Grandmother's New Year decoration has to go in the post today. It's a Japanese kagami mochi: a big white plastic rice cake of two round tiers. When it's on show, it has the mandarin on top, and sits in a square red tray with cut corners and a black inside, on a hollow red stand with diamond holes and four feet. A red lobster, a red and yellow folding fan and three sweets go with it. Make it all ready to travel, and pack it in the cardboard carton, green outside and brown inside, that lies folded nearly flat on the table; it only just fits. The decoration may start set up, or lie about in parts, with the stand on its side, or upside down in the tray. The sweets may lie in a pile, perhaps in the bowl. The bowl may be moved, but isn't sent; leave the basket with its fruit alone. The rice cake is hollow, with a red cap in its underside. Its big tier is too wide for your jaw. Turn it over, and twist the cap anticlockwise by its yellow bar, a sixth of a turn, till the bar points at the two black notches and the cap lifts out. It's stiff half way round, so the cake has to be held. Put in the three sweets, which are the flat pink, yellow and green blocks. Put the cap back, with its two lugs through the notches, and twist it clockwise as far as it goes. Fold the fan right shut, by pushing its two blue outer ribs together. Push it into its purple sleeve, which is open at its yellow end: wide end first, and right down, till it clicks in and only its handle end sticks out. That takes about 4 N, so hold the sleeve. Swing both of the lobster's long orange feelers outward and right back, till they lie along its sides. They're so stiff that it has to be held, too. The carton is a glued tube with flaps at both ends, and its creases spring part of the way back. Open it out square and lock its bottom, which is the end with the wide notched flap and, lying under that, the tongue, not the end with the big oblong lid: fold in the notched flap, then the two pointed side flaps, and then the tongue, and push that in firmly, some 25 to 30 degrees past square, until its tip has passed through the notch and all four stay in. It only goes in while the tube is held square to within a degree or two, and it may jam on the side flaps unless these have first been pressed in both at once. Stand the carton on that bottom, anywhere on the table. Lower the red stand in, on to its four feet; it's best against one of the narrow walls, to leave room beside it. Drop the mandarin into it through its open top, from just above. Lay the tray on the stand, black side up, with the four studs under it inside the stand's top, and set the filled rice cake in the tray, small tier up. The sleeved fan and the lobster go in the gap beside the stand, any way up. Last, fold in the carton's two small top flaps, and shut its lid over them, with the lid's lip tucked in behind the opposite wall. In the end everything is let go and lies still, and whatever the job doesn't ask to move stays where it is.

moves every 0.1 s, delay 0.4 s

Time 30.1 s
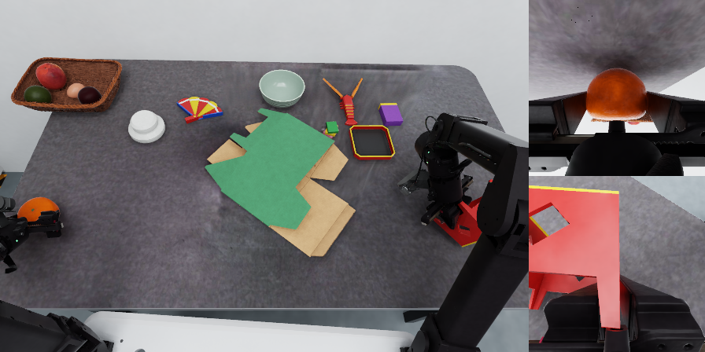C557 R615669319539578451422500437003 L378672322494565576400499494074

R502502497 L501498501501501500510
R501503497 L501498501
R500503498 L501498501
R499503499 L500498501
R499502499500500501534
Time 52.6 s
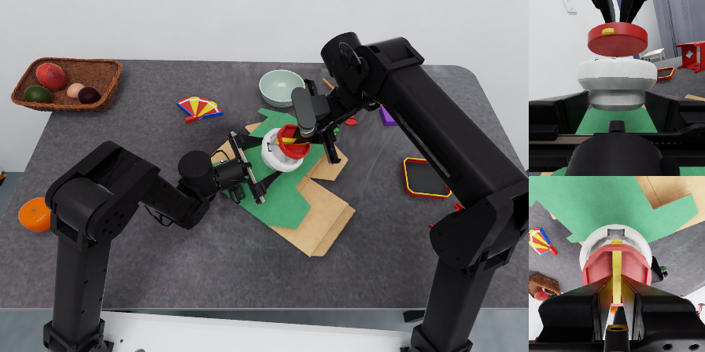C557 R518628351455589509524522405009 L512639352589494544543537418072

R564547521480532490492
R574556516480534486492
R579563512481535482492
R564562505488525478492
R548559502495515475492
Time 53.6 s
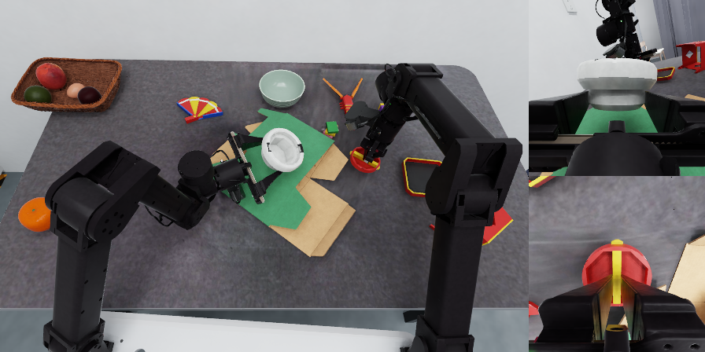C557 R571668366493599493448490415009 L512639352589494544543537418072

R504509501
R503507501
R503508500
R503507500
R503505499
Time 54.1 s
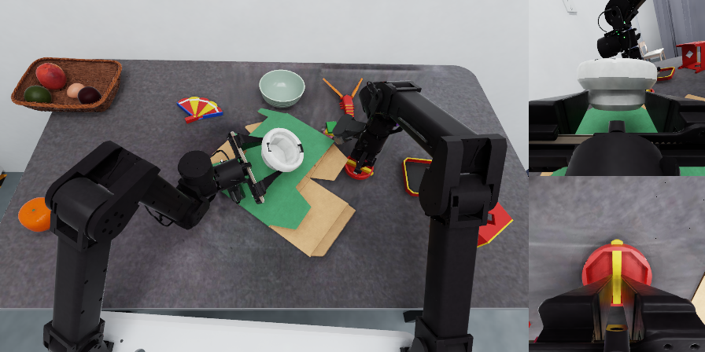C557 R569677368500600497451498413009 L512639352589494544543537418072

R503505499499500498522
R503504499499500498522
R503504499499500498516
R503504499
R502503499
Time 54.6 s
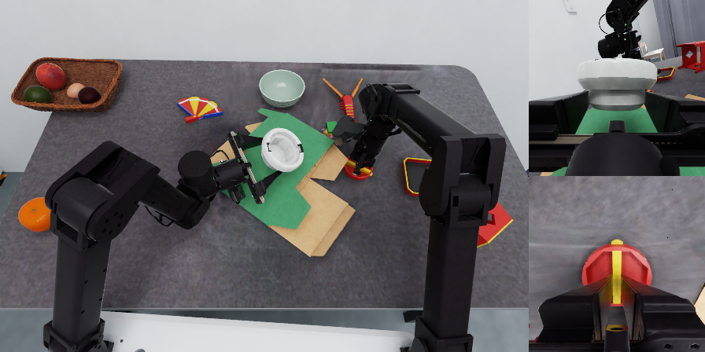C557 R569678368500600498451498413011 L512639352589494544543537418072

hold
hold
hold
hold
hold
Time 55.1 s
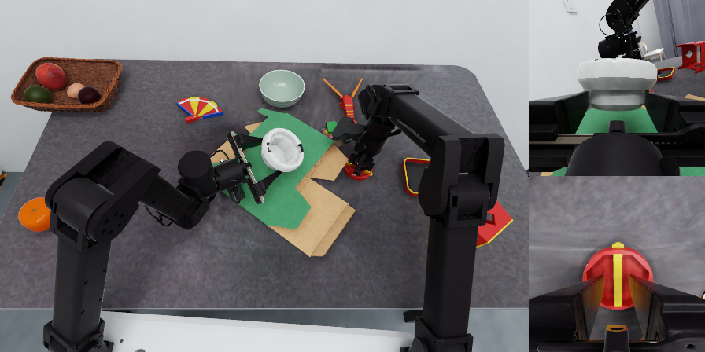C557 R570679368501600498451499413029 L512639352589494544543537418072

hold
R498483504501503500500
R496465509503506500500
R489452519507519502500
R484450525511531503500
R478460531513541507500
R475471535514547510500
R475488537514546513509
R476498539514544515509
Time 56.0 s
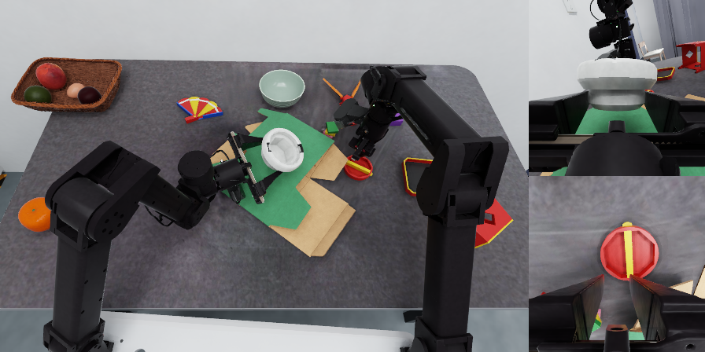C557 R568666374501600505439505421029 L512639352589494544543537418072

R483516536511532512508
R489528531507521508500
R496520519504510504500
R500506509503504501500
R500495505503502500500
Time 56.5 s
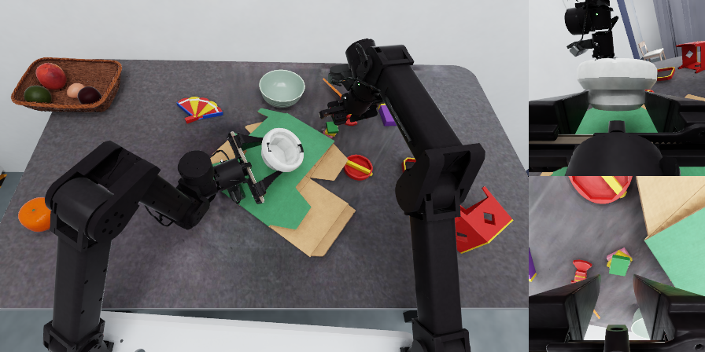C557 R557658391495596527403502475038 L512639352589494544543537418072

R501494504503501500500
R501493503
R501493504
R501495503
R501498502
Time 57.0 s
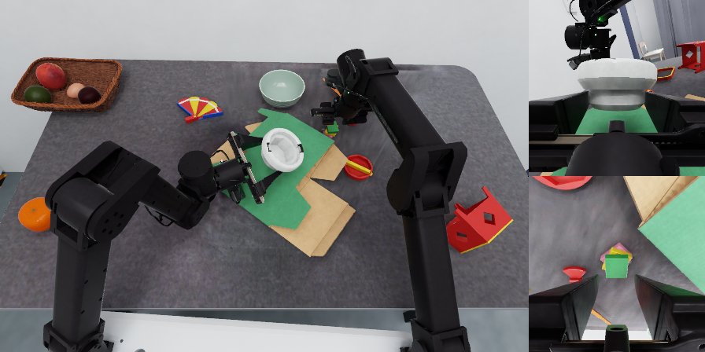C557 R556666396495595530401498488041 L512639352589494544543537418072

R500499501
hold
hold
hold
hold
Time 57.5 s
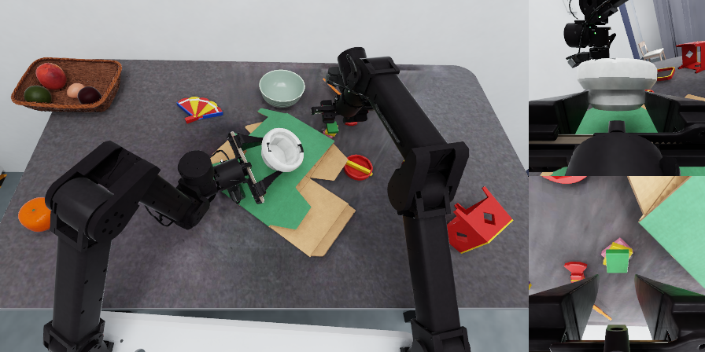C557 R556664396495595532401498489041 L512639352589494544543537418072

R499512505
R499525510
R499529510
R500526507
R500513506
R500508504
R500507502
R501507501
R501507499499500500460
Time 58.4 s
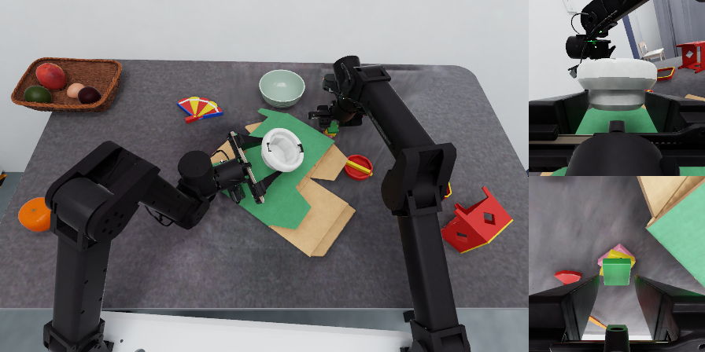C557 R555672400495594533401498489041 L512639352589494544543537418072

R501506499499500500460
R501504499499500500472
R501504499499500500472
R501504499499500500472
R501498498
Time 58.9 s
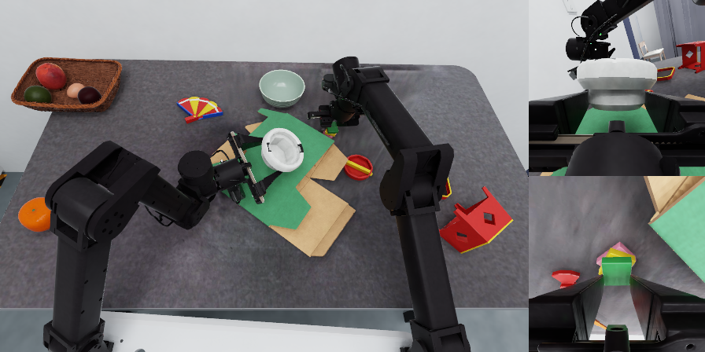C557 R555673401495594533401498489029 L512639352589494544543537418072

R501492497
R500478488497502502490
R498466480496504504490
R490459464490511512490
R482457454485517518490
R469460442480526522490
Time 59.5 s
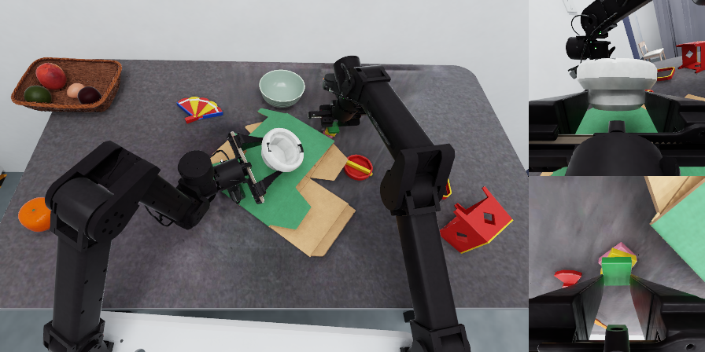C557 R556672400495595532401498489029 L512639352589494544543537418072

R460459437478531522490
R452453440484532520490
R449450443489532517490
R454455453497528513490
R457460460502524510490
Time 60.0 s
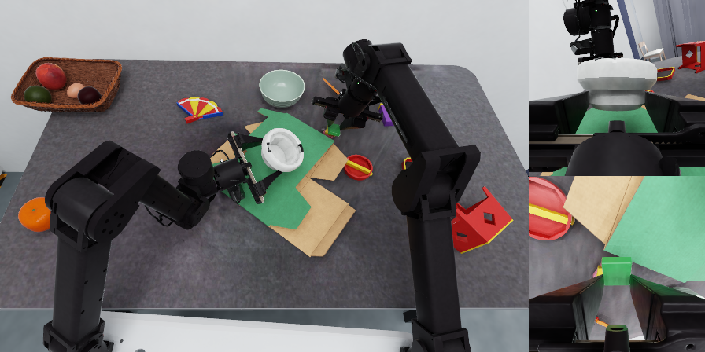C557 R550655381481597516404478518029 L512639352589494544543537418072

R462477470506519508490
R467491477508515507490
R482497491507509504490
R494495501504505502490
R502495504503503500490
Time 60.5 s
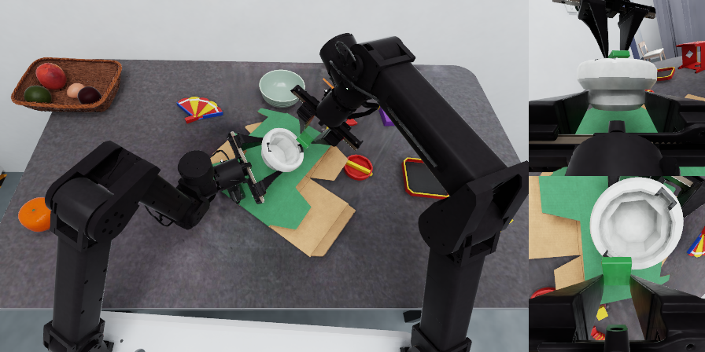C557 R527636355466593517427463557029 L512639352589494544543537418072

R502496501
R501496501
R501496500
R500497500
hold
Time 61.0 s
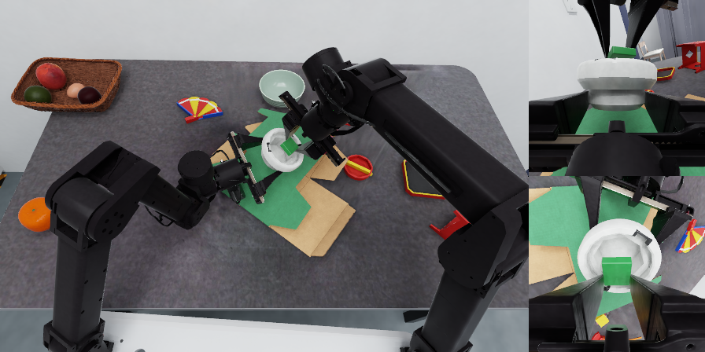C557 R521635351464590525435457562029 L512639352589494544543537418072

hold
hold
hold
hold
R497507502502501498490
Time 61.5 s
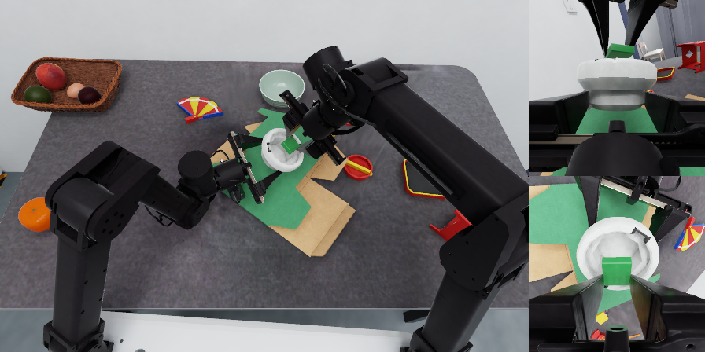C557 R521635351465590527435456562029 L512639352589494544543537418072

R494514505504503496490
R491519506503502497490
R489521506
R491521505
R492518504
R495510503500500500514
R498505502500500500508
R500503501500501499505
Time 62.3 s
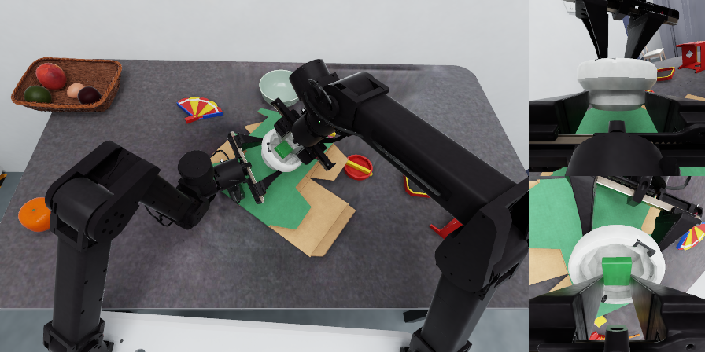C557 R518641353468590531434456561029 L512639352589494544543537418072

R500503500
R501503500
R501503500
R500503499
R503495497
